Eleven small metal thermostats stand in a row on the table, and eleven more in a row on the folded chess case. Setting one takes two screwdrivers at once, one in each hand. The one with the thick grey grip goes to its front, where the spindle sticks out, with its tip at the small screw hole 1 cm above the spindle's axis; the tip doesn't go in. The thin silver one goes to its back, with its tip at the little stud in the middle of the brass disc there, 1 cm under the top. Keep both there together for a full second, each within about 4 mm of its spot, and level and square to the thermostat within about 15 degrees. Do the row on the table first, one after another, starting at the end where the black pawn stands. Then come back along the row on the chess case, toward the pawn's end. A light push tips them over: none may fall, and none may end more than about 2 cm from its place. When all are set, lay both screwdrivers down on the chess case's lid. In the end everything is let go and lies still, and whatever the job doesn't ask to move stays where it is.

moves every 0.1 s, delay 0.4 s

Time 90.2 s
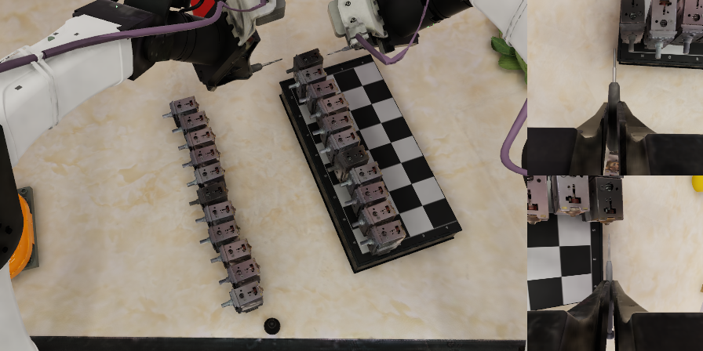C566 R529666373432573509470461587005 L490664360567566534539507408011

R500495500
R500498500
hold
R500503500
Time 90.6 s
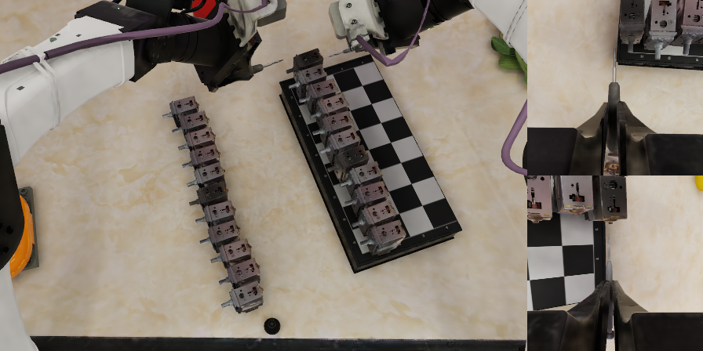C566 R529666372432573509470462587005 L491664360567566534540507409011

R500503500
R500503500
R500503500
R500503500
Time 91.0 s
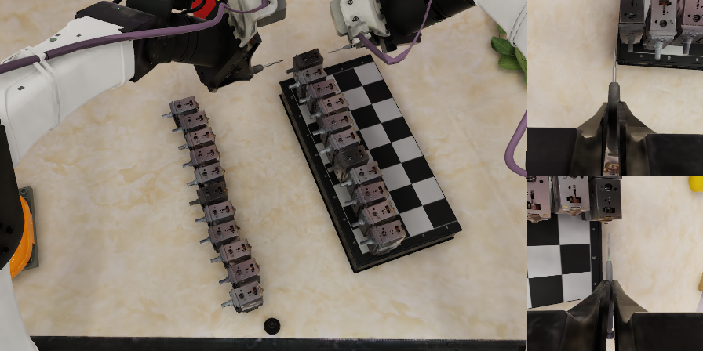C566 R529664372432573510470460587005 L491664360567566534540507409011

R500503500
R500502500
R500502500
R498502499 L503499498
R496501499 L506498497500502500490
R495501498 L509498495
R494501498500499500496 L511498495501503500490
R495501498 L510497495
R494501498 L508497497
R494501498 L506497498501501500490
R494501497 L504497499
R494502497 L503497500
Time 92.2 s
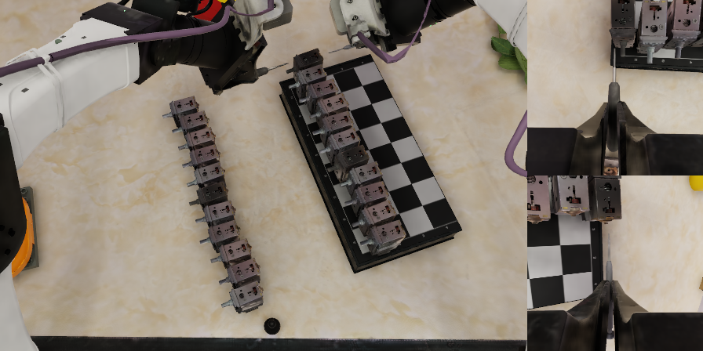C566 R529664372432572510471461587005 L493664358568566533538507408011

R494501497 L502497501
R494500497 L501497501
R494500498 L501497501
R494500498 L501497501
